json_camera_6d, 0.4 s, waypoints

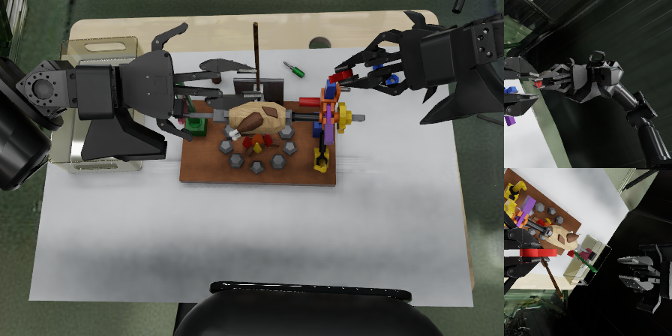R 131 -128 596, -79 8 61, -27 -94 -22, 10. L -6 -101 522, 99 -5 14, 1 97 25, 20. Camera 821, -6 -29 -96
{"right": {"position": [0.131, -0.128, 0.596], "rotation": [-0.555, 0.340, -0.759, -0.271, -0.937, -0.221], "gripper": 0.010}, "left": {"position": [-0.006, -0.101, 0.522], "rotation": [0.146, 0.241, -0.960, 0.014, 0.969, 0.245], "gripper": 0.020}}

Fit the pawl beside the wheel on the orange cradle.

{"right": {"position": [0.054, -0.114, 0.550], "rotation": [-0.364, 0.249, -0.897, -0.020, -0.965, -0.260], "gripper": 0.000}, "left": {"position": [-0.008, -0.106, 0.519], "rotation": [0.134, 0.249, -0.959, 0.022, 0.967, 0.254], "gripper": 0.021}}
